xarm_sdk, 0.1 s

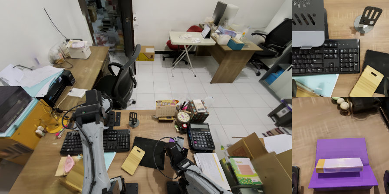R 225 -163 41, 72 -23 -66, -31 -95 -1, 98. L 270 228 310, 45 1 -89, 2 -100 0, 98. Camera -63 52 849, 68 -3 -74, -3 -100 1
right.set_servo_cartesian([225.4, -163.0, 41.3, -179.0, -48.6, -19.0])
right.set_gripper_position(850)
left.set_servo_cartesian([269.7, 228.2, 310.3, -179.7, -27.0, 0.8])
left.set_gripper_position(850)

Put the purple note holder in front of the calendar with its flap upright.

right.set_servo_cartesian([228.7, -165.1, 30.2, -180.2, -47.9, -16.7])
